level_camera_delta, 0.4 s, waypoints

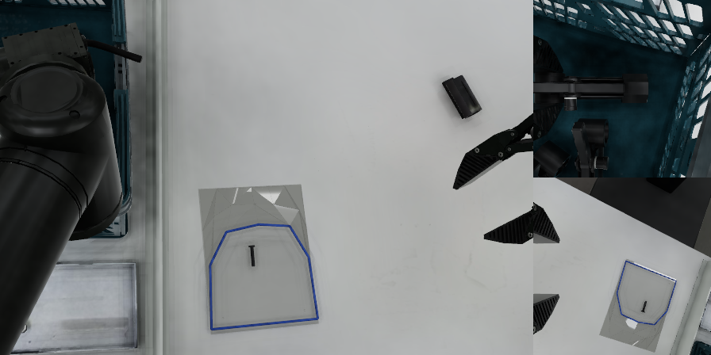R 380 626 172, -24 95 -22, -46 9 88, 52. L -45 805 243, 4 100 -1, -33 2 94, 30. Camera 846, 23 93 28, 97 -24 0

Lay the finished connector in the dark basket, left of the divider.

R501500500500500500501 L500502501500500500470
